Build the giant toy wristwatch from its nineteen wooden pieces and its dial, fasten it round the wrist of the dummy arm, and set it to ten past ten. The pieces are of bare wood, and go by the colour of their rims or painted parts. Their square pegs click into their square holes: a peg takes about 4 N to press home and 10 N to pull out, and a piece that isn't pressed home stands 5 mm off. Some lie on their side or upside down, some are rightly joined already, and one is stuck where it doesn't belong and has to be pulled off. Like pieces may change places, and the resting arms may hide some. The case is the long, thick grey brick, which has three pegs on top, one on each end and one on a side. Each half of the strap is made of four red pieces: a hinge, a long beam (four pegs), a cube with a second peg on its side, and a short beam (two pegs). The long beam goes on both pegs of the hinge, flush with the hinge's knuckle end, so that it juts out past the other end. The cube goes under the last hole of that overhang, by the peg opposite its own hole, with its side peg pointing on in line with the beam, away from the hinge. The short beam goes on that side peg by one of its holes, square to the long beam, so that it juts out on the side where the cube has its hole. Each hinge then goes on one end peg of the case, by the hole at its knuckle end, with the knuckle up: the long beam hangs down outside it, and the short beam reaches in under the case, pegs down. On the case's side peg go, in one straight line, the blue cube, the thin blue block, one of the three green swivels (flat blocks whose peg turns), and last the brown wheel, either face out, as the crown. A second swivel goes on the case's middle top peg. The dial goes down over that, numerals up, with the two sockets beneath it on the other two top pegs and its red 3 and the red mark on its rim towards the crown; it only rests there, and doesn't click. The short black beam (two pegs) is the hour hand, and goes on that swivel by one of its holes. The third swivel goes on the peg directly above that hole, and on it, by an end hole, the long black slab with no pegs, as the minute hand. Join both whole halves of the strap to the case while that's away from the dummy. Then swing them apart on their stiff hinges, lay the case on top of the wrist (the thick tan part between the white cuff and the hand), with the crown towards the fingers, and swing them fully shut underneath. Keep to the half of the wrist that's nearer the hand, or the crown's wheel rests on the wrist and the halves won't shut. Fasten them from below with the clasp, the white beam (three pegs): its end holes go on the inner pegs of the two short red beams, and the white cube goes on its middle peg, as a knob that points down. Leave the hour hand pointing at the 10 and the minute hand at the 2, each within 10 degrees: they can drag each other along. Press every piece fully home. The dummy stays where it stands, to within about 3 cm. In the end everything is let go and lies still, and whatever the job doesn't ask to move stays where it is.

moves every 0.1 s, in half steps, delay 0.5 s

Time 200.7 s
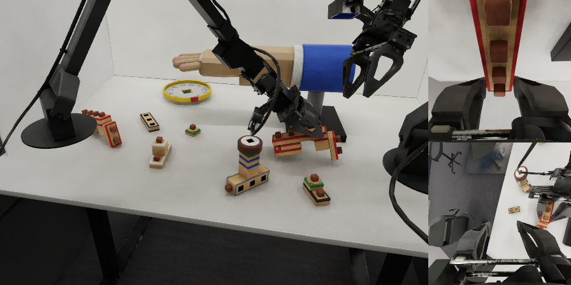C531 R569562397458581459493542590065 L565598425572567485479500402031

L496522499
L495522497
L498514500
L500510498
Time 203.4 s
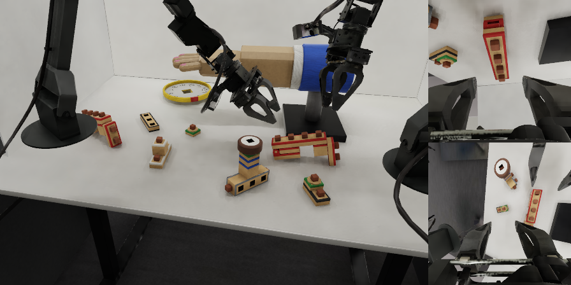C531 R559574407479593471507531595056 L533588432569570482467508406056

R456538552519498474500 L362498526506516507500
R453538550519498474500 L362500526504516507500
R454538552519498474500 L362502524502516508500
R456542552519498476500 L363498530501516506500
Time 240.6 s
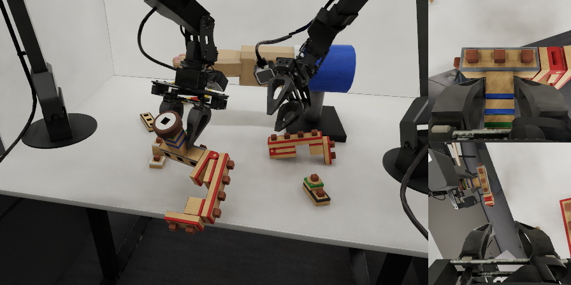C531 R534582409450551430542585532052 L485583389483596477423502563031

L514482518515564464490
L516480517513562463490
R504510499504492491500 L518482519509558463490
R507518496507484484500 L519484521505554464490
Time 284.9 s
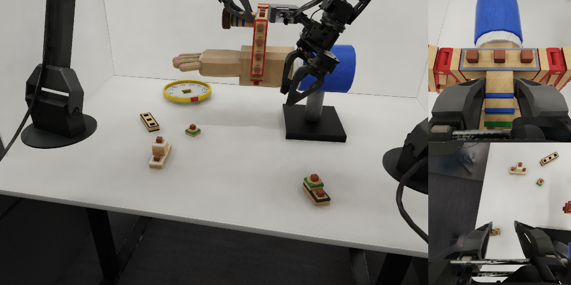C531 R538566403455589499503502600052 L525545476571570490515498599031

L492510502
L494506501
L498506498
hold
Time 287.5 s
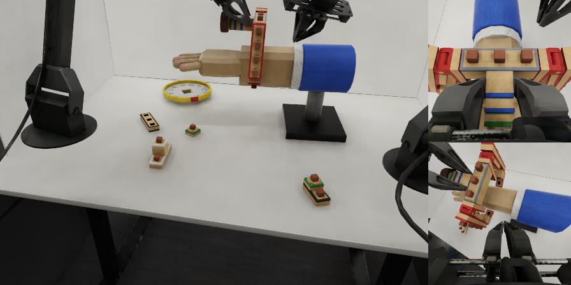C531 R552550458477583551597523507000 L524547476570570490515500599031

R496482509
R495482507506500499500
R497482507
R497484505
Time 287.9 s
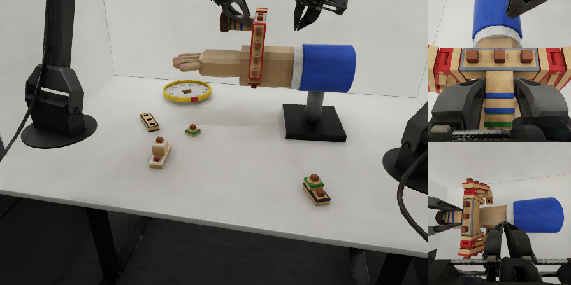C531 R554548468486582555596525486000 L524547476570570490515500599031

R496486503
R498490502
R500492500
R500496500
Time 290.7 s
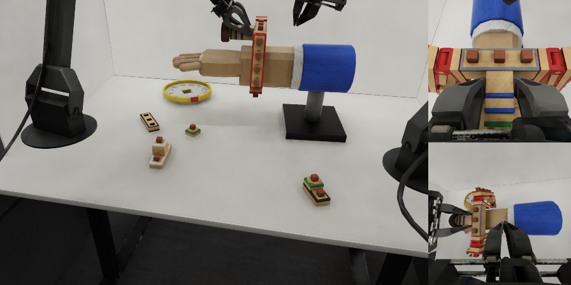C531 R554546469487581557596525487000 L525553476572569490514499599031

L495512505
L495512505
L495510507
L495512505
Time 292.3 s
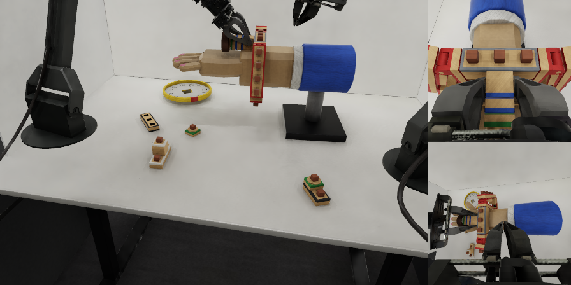C531 R554546469487581557596525487000 L525559476573568491514499599031

L500500500500500500490
L500500500
hold
hold
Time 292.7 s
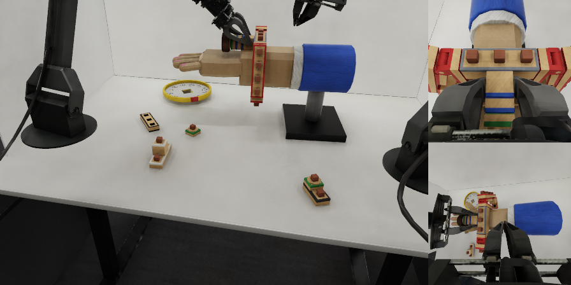C531 R554546469487581557596525487000 L525559476574567491514499599031

L500502500500500500522
L500500502500500500522
L500504500500500500519
hold
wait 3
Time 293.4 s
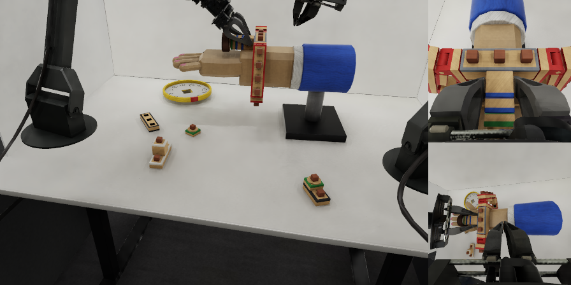C531 R554546469487581557596525487000 L525559476574567491513499599049

L478482502
L458464505
L432440498507502507500
L414418489517504513500
L436438448532512528468
L465468411545520542468
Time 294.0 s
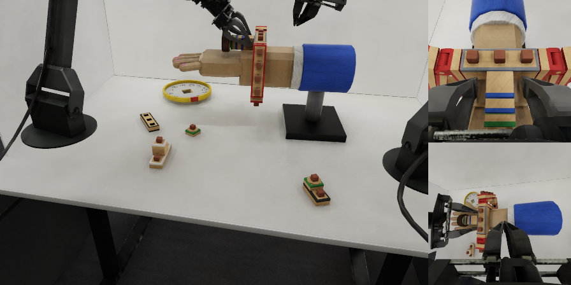C531 R554546469487581557596525487000 L525559476574567490514499599052

L492490389553526548480
L504498381553528550500
L499506396556526552500
L498510411558526551500
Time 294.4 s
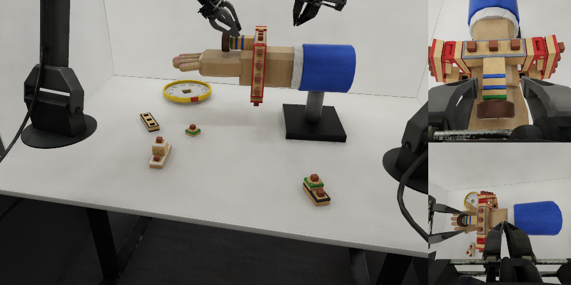C531 R554546469487581557596525487000 L513550471565576495520490597032

L502520432558528551500
L506526448556528552500
L508530458556526552500
L508530462558526551500
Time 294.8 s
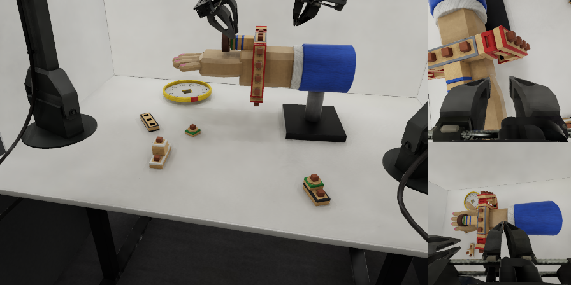C531 R554546469487581557596525487000 L513551451539591512542470586021

L511534463558528553500
L511536463556528556500
R492500510499500496500 L515540474556528556500
R480498522499500494500 L518544486558528555500
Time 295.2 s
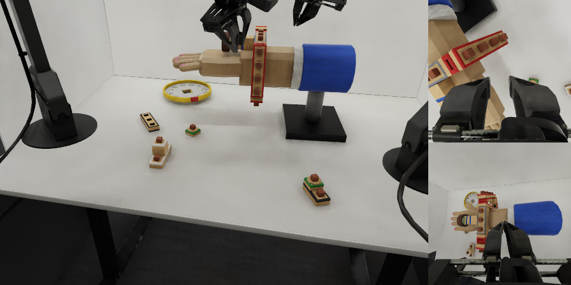C531 R554546469487581557596525487000 L515554441518592535563462568021

R456502554497500484500 L522550506558528555500
R437504578495498475500 L526554515558528553500
R421506594494498469500 L530556525558528553500
R417506601495498466500 L530556526558528553500
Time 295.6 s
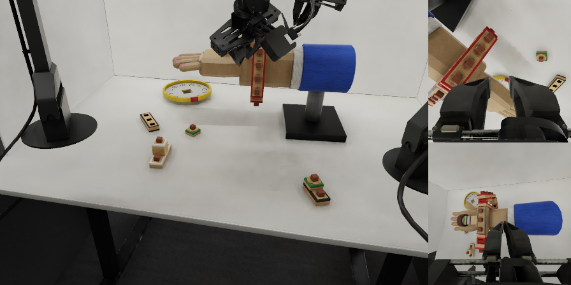C531 R554545469487581558596525487000 L518560434498579561584467544021

R436520587497498474500 L528548539548524543500
R460534572496500482500 L531536551539520533500
R484526542498502490500 L523516540524512516500
R498510521 L508502529513504505500
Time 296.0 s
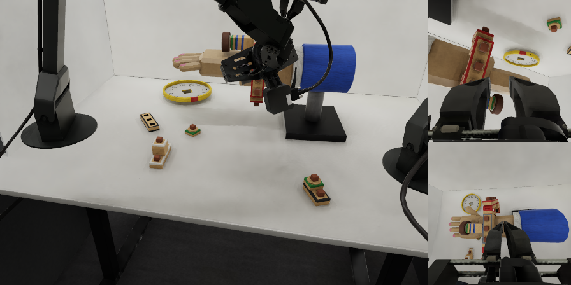C531 R542545483499583555599510487000 L523571436489549587598490518021

R500496508 L503494516508502500500
R500494502 L502492510506502499500
L502494508
R500496502 L502492508
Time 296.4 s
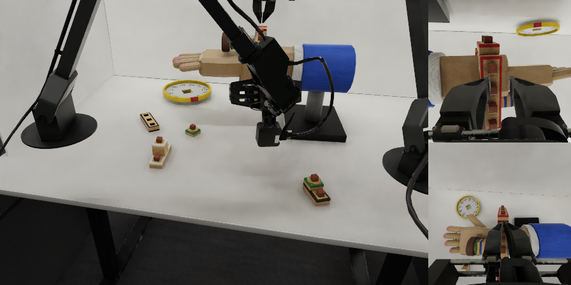C531 R535550494506585553599500488000 L526578441491530595600506508021

L499494506
L497498505
hold
hold
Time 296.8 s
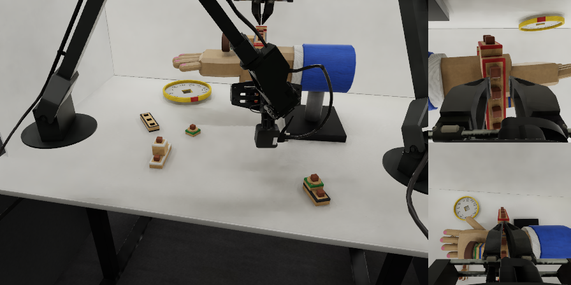C531 R535550494507584553599500487000 L527578442492528596600506507021

hold
hold
hold
hold
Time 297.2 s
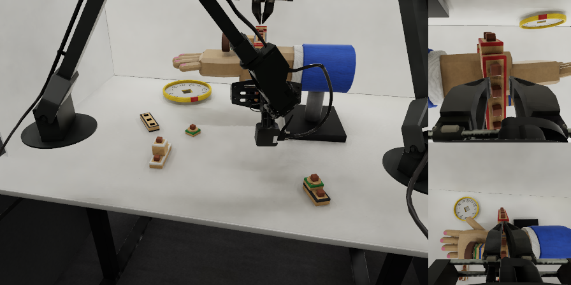C531 R535550495507584553599500487000 L527577443492527596600506507021

hold
R500504502 L499502506
R501508504 L500502510
R503512505 L503504514
R503512505 L502504512
R503512505 L504502511
R506514507 L506502511
R507512507 L506504509
R507512507 L508502511
R509510506 L511502512
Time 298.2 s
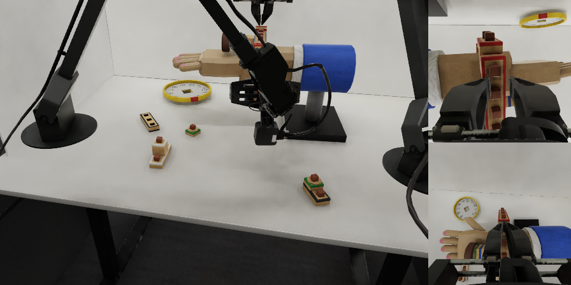C531 R535551495507584554599500487000 L526577445492527596600506507021

R507506507 L510502510
R507504507 L508504509
R509504506 L508502509
R509504506 L508502509
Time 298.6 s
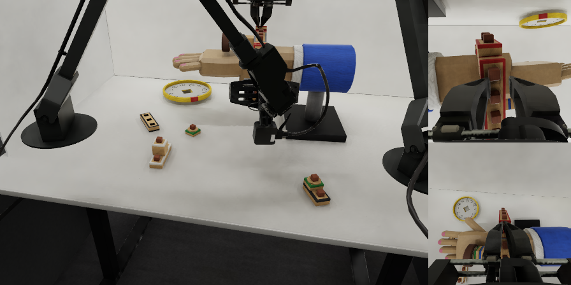C531 R534553496507584553599500488000 L526578446491527596600506507021

R511502506 L508502509
R509502506 L508500511
R509502504 L508502511
R509502506 L506502511
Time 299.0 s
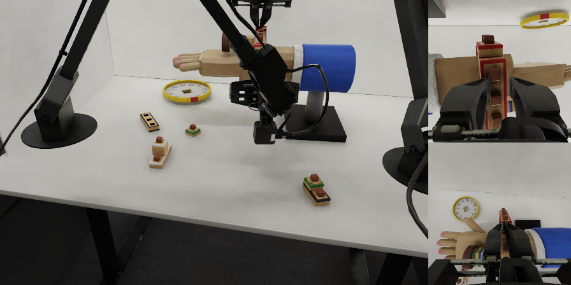C531 R534554496507584553599499488000 L527579448492527596600507507021

R509502506 L508502509
R509506506 L508500509
R511506506 L506500509
R511510504 L506498507
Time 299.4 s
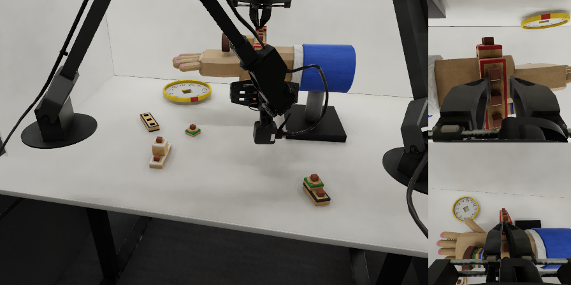C531 R534554497507584553599500488000 L527579449492527596600506507021

R511514504 L505500505
R513514503 L505498505
R513518501 L505498505
R512522500 L507498503
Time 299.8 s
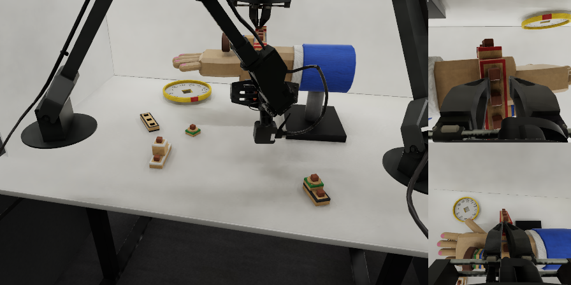C531 R534554497507584554599500488000 L527580450492527596600507507021

R514526499 L506498501
R514526497
R513528495
R516528497
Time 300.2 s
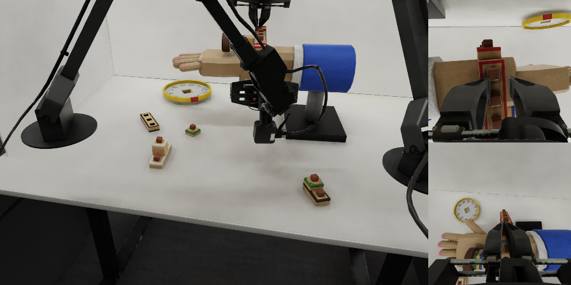C531 R533554498506583555599500488000 L527580451492527596600507507021

R515530495
R513532493494502499500
R513532493494502499500
R513528493494502499500
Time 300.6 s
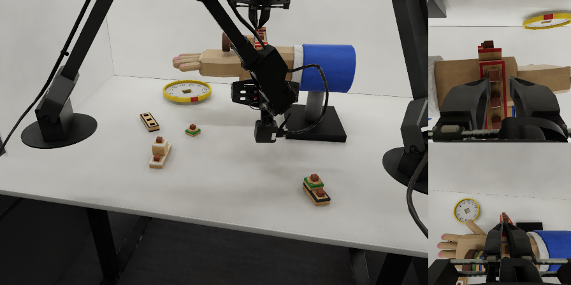C531 R533555498506583556599501488000 L528580451492527596600506507021

R514526491494504499500
R514526491494504499500
R514526491493502497500
R513526491491502498500
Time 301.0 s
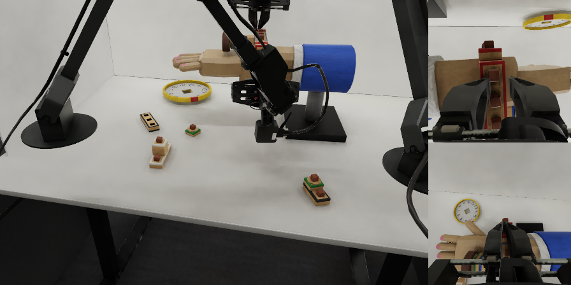C531 R533556499506582557599501489000 L528580451492527596600506507021

R513524491491502498500
R514526491491502498500
R500500500500500500500
R500500500
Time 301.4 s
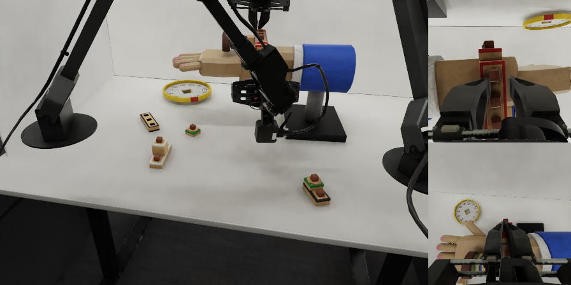C531 R533556499506582557599501488000 L528580451492527596600506507021

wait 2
R500506500
R502506500 L487494476501494494500
R504504499 L476488454501486485500
R504506499 L450480455502470469526
R502506498 L428472466503458454526
R502504500 L411466486505450446516
R504506499 L404470499505446446500
R502504500 L401470504505444446500
R502504500 L401472506505444444500
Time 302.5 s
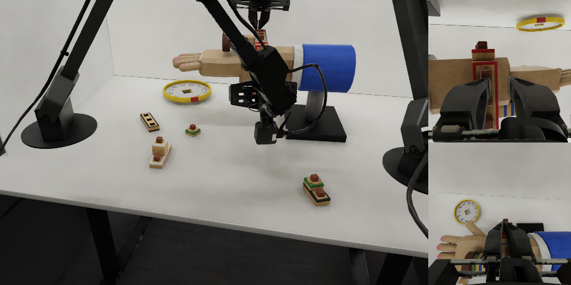C531 R533555499506582557599501488000 L524579447485527595599498516030

R502504500 L403472504505446444500
R504504499 L403474504503444444500
R501494494 L405474503503444444500
R498482490 L405478503505446444500
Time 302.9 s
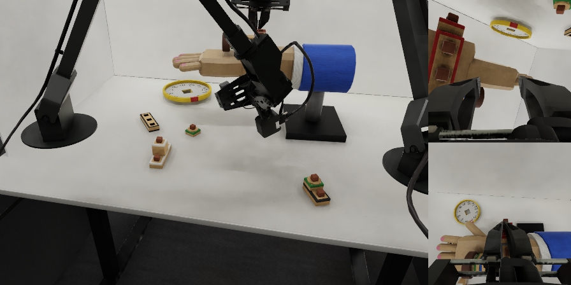C531 R533555499506582557599501488000 L509575445466532588583466544046

R494460460494500501500 L406478501505446444500
R493440434492500502500 L408480501505446444500
R480430402490498502540 L409480502505446444500
R470426382490498502540 L409480502505444444500
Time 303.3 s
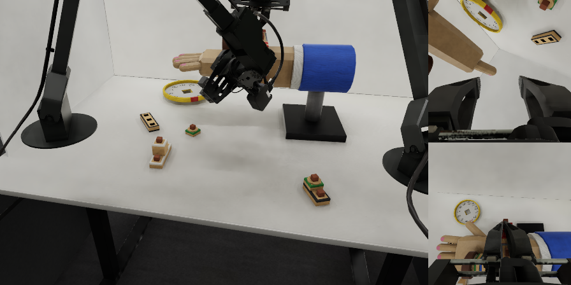C531 R533555499506582557599501488000 L493571447451544575548442566046

R465434368487498505540 L409482502505444444500
R466442366484498503526 L411484502505446444500
R458460368484500503513 L411484502505446444500
R451480371482500504505 L413484502505446444500
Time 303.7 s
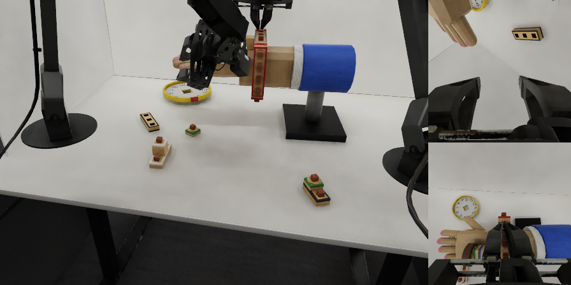C531 R534552490507586551599500486010 L477567448446560559502431572046

R433510385480500504500 L414486501504444442500
R424532399478500504500 L417486503504444442500
R416550409478498504500 L417486503505446444500
R413554414478498504500 L419486504505446444500
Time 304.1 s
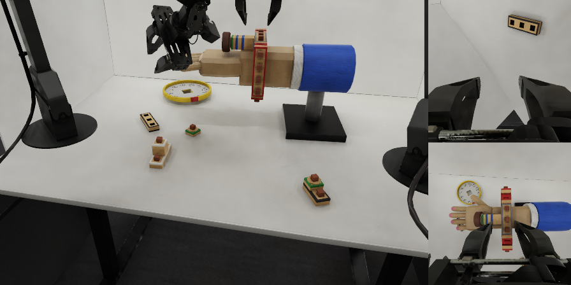C531 R528545468506591542599500486055 L462563449452576544456436563046

R411570424478498502500 L424486506505446444500
R411580433478498501500 L426488507505448446500
R411592453480498500500 L447488509506460458500
R410596471482500502500 L466488511506470468500
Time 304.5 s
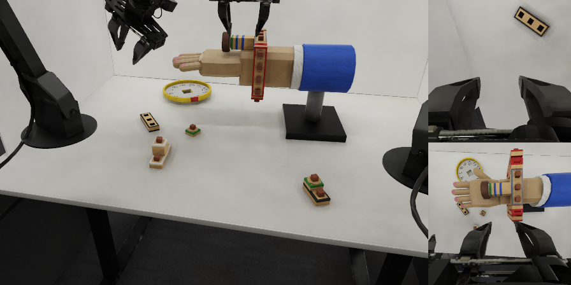C531 R516549450503595530599501485055 L446559450467589533419456539046

R410596490486500503500 L492492510504486481500
R408592499489500504500 L502496510502494491500
R406594501489500504500 L506498509
R407594503489498504500 L508498509
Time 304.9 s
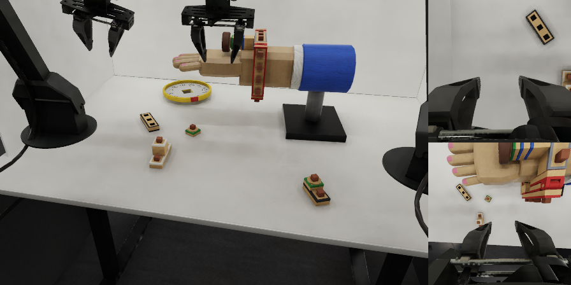C531 R501564438503599517599499485055 L432557450486595527402482510046

R411594502489500504500 L507500507
R415592503491500504500 L507500507
R435580501495500503500 L507502505
R451570500496498503500 L505502505
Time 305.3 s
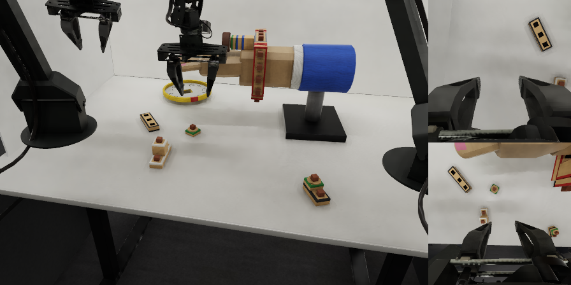C531 R487583437503600507599498484055 L430556451490596527401489503046

R468532503 L505502503
R478504502
R484486501
R486484501
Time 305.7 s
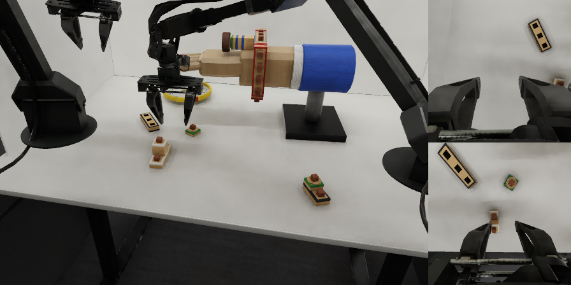C531 R475602437502600500599498484055 L431556451491596528401490503046

R486484501
R485484499
R490486500
R494488499
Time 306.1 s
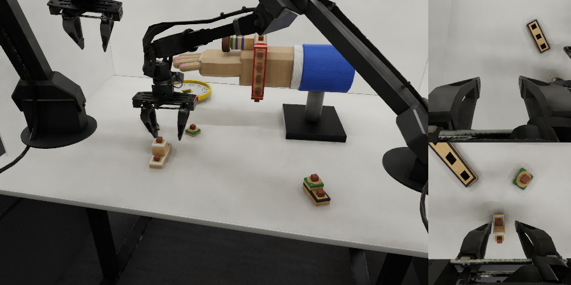C531 R472608437502600498599498484055 L431556451491596528401490504046

R496492501
R499492504
R498492502
R500494502
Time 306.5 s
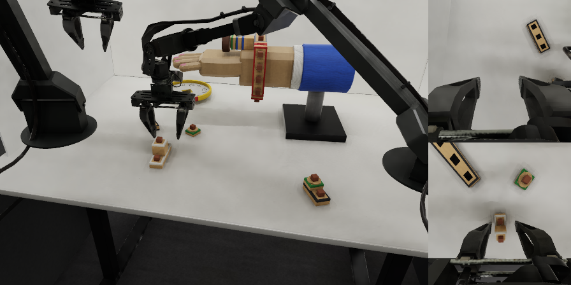C531 R471607437501600499599499485055 L431556451491596528401490503046

R498494502
R498494502
R498494500
R500494502
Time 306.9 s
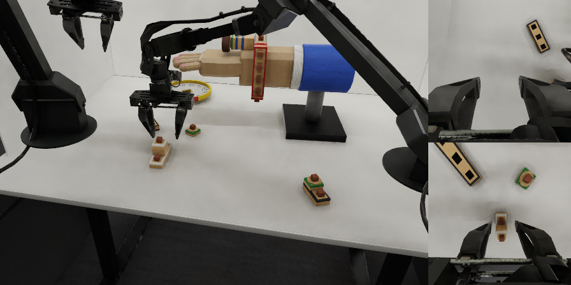C531 R471607437501600499599499485055 L431556451491596528401490503046

R498494502
R498496500
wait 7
R497506496502498500500
R493508493502494502500
R492524491502494502500
R496536491
R502540491
R507546493
R510554490496498493500
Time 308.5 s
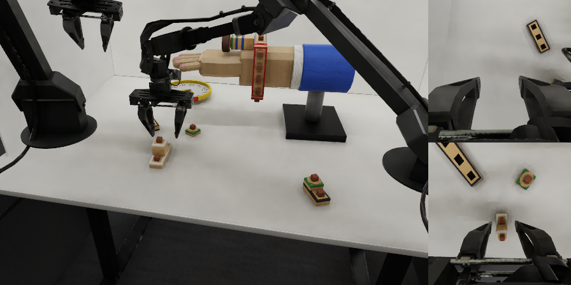C531 R470606437500600500599500485055 L431556452491596528401490503046

R512556489496498493500
R512550489497498495500
R508546490497498495500
R512544487495498495500
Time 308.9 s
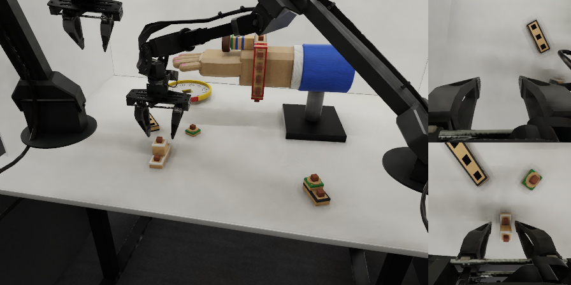C531 R468607437497600503599503486055 L431556452491596528401490503046

R510546488495498495500
R510546490495500495500
R512544489494498493500
R512538489497498495500
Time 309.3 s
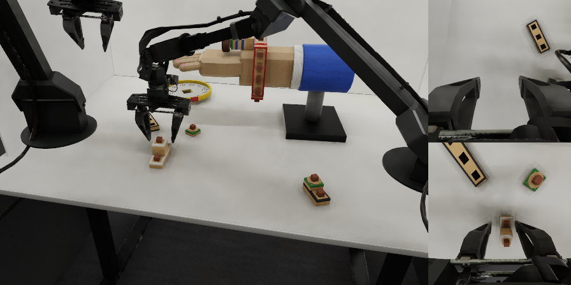C531 R468611438497600503599503487055 L431556451491596528401490503046

R508530490
R511528492497500495500
R510528488495498495500
R510528490497498495500
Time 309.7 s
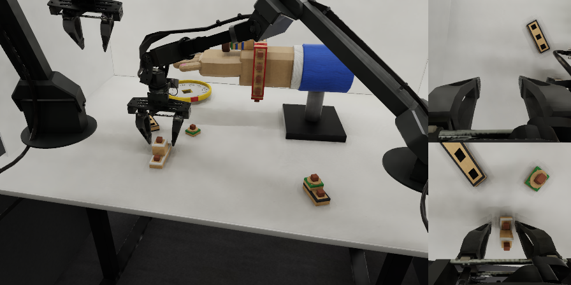C531 R468613437498600502599502487055 L431556451491596528401490503046

R508526490
R507518493497500496460
R505510495498500498460
R504506497498500498460
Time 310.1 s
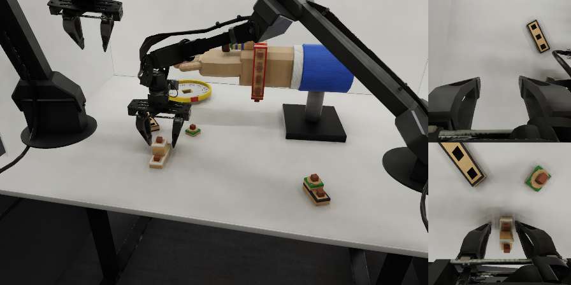C531 R468614437498600502599502487055 L431556451491596528401490503046

R502504500500500498469
R502502500500500500469
R502502500500500500469
R502504498
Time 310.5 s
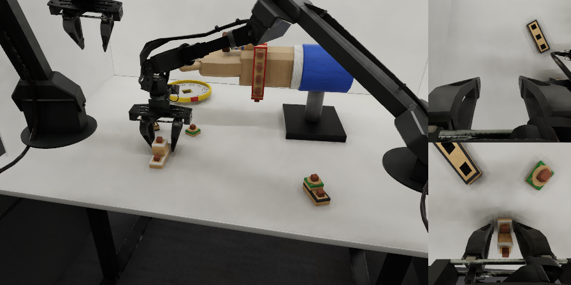C531 R469617436500600501599501487031 L431556451491596528401490503046

R502504498
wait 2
R501478496498500500490
R503454493495500503490
R502428471480508521490
R495404454469516537490
R493392455463526550490
R498394460462532555490
R501392467465538556490 L504498499500500498500
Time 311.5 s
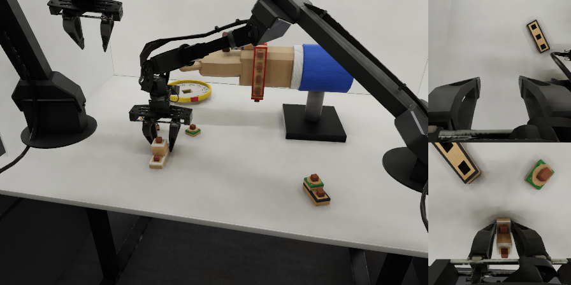C531 R470616435501600499599499487031 L431556451491596528401490503046

R503388473469544557490 L507494496499498496500
R505386483472548555490 L538480484493484487500
R511388492474552552490 L564464473488472480500
R522394506478556550490 L588450463485464475500
